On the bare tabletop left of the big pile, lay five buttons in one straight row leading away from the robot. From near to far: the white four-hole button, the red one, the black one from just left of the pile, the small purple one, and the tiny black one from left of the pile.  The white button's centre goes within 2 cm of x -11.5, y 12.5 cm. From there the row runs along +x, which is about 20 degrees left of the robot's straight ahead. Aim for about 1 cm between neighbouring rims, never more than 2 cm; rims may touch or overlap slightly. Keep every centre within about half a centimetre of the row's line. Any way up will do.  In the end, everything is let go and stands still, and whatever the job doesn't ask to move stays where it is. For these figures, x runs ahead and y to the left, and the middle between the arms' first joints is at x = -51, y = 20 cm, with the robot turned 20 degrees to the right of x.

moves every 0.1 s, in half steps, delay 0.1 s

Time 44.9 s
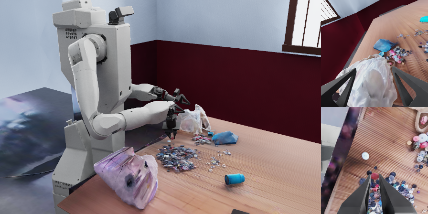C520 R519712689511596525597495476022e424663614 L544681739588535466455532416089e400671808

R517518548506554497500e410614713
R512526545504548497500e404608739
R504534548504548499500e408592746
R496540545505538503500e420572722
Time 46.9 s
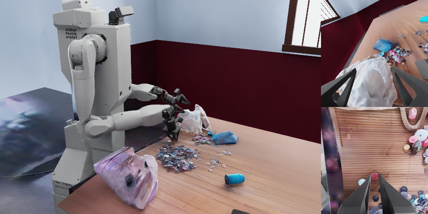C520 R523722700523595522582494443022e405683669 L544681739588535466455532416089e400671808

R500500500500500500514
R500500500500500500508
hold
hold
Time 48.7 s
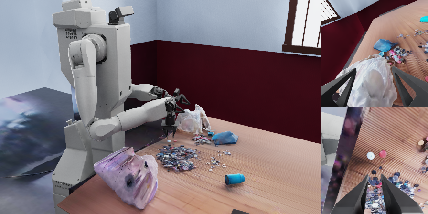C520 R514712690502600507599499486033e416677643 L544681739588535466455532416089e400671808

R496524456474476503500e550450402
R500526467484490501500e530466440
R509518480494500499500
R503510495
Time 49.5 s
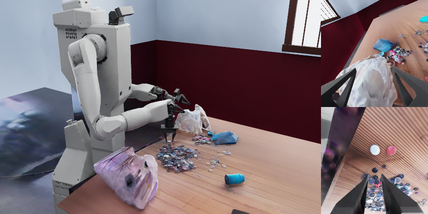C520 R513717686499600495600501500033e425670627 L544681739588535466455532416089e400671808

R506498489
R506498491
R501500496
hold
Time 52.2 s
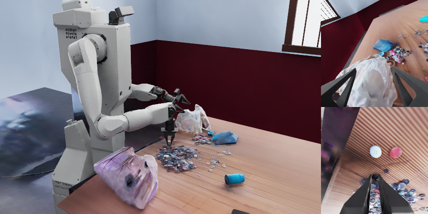C520 R513720685498600494600502499017e427668625 L544681739588535466455532416089e400671808

R510478508e518488489
R503490506
R500494502
R501494504
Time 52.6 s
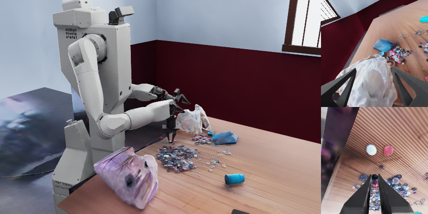C520 R515717685500600494600500499017e430666623 L544681739588535466455532416089e400671808

R499494506
R501494506
R501496504
hold
hold
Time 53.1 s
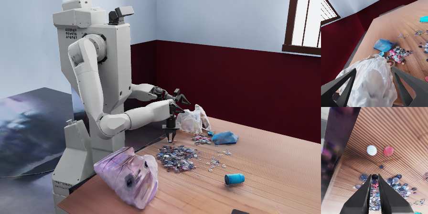C520 R515717686500600494600500499017e430666624 L544681739588535466455532416089e400671808

R512492510514518498500
R526486520528538495500
R550488528535550490500
R555496545534552488500
R551508558530552487500
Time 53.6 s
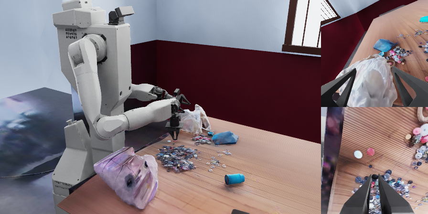C520 R524712687508599511596495472017e426670629 L544681739588535466455532416089e400671808

R542520564527550489500
R518530558517534493500e456548638
R504538554511522496500e458536627
R494538546506510501500
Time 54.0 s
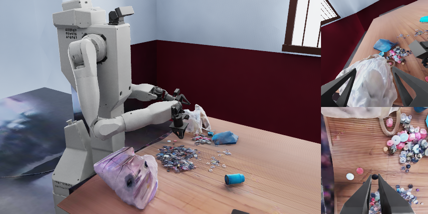C520 R532715695521596520583493445017e420678649 L544681739588535466455532416089e400671808

R492534534
R500520512e487508555
R506510501e485508564
R500506510
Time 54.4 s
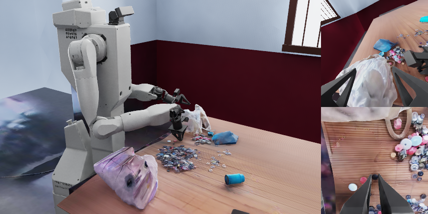C520 R532720698522596520581493442017e416681660 L544681739588535466455532416089e400671808

R489508530505496503500
R495504509
R500504498
R501502496
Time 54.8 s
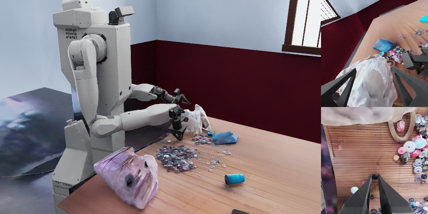C520 R531721702521595522582495442017e415681666 L544681739588535466455532416089e400671808

R501502496
hold
R502502498500500500514
R500502498500500500508
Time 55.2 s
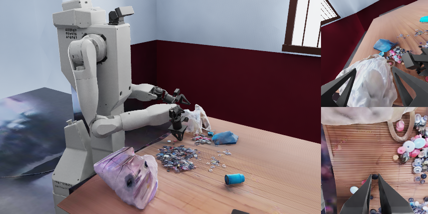C520 R531721702521595522582495443019e415681666 L544681739588535466455532416089e400671808

hold
hold
hold
hold
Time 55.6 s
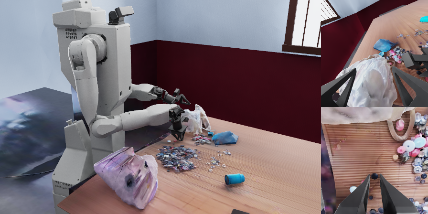C520 R531721701521595522582495442025e415681666 L544681739588535466455532416089e400671808

hold
R500488500
R500480500
R505462491500498500500e505500519
R513442483500496500500e516498520
R535440455498488500500
R549448432496478503500
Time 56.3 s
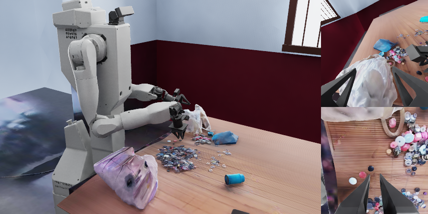C520 R532715697518596522583497445025e418681666 L544681739588535466455532416089e400671808

R566462393491474504500
R572478367485474507500
R567490372481470509500
R564490383482466511500
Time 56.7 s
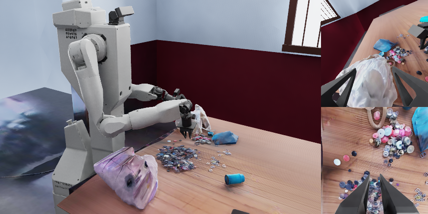C520 R543709679510598519593498462025e432675653 L544681739588535466455532416089e400671808

R561494398481468509500e581442419
R556496407481470507500e572442424
R542506419481474505500
R536512431484482503500
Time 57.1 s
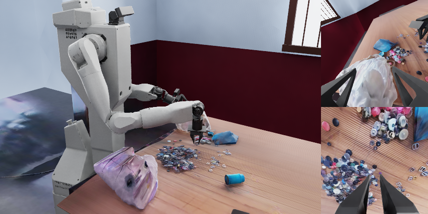C520 R553708662501600509599501485025e446666641 L544681739588535466455532416089e400671808

R517520473492492501500
R501530506e509488484
R495528519e503492483
R496520513
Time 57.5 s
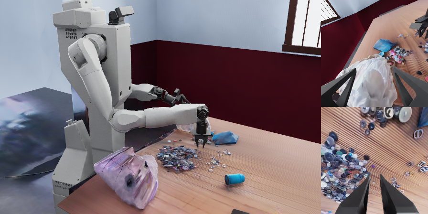C520 R556713658499600505600501491025e450662637 L544681739588535466455532416089e400671808

R505506493
R505504495
Re504492487
Re504492487
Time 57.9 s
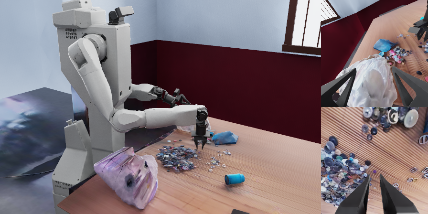C520 R556715658499600505600501491025e450662636 L544681739588535466455532416089e400671808

R501498496
R503496495
hold
hold
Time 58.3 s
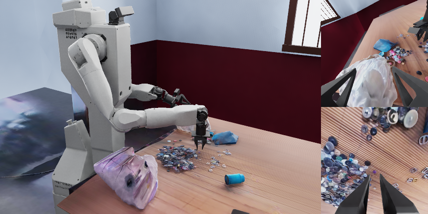C520 R556715658499600505600501491025e450661634 L544681739588535466455532416089e400671808

hold
hold
R500510500505498493500
R498518498510498486500
R493524495506500491500
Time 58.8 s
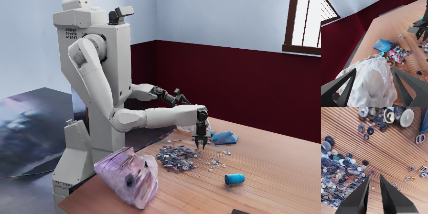C520 R558715658503600506600497491025e450661634 L544681739588535466455532416089e400671808

R483532497
R495520505e500496490
R501512506e506492487
R502506502
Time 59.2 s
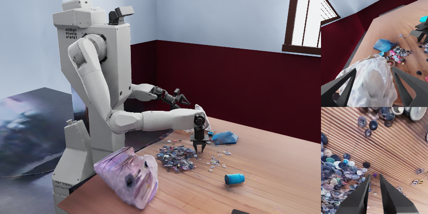C520 R556719658505600508599496491025e446663633 L544681739588535466455532416089e400671808

R502508498
R497508496500500502482
R498504500500500502482
R500504500500500500492
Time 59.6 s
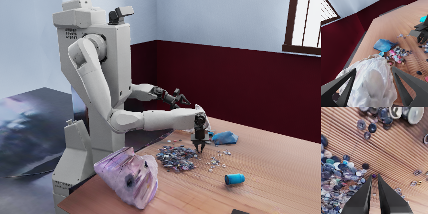C520 R556719658505600508599496491010e447662632 L544681739588535466455532416089e400671808

hold
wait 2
R500492502
R500480500
R497466507
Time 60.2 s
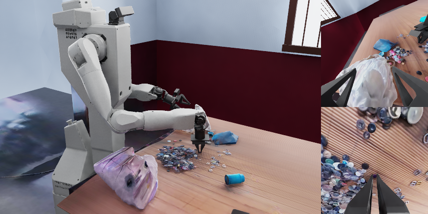C520 R556719658505600508599496490010e447662632 L544681739588535466455532416089e400671808

R494458511e503486473
R495470509e504486477
R500482498
R501490494
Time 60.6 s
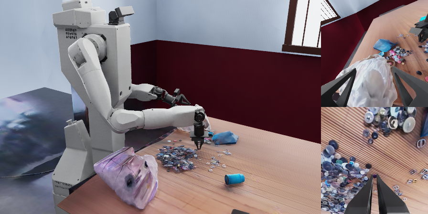C520 R556715660505600509600496491010e448660629 L544681739588535466455532416089e400671808

R497496496
R496498499
hold
hold
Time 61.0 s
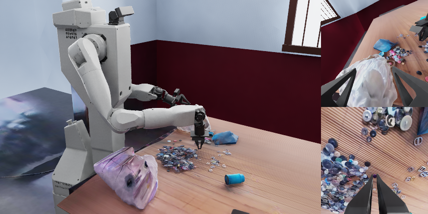C520 R556714659505600508599496491010e448660629 L544681739588535466455532416089e400671808

hold
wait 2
R492496522506510499500
R483492542510520500500
R465492577516530499500
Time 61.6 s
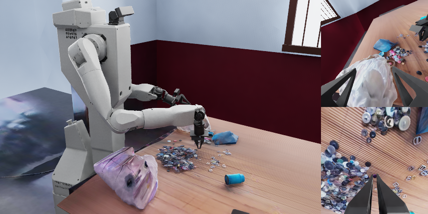C520 R555713660506599509599496485010e446661630 L544681739588535466455532416089e400671808

R451496602520536498500
R442500628522538496500e441548545
R437504635520538496500e436552562
R443510622516534497500
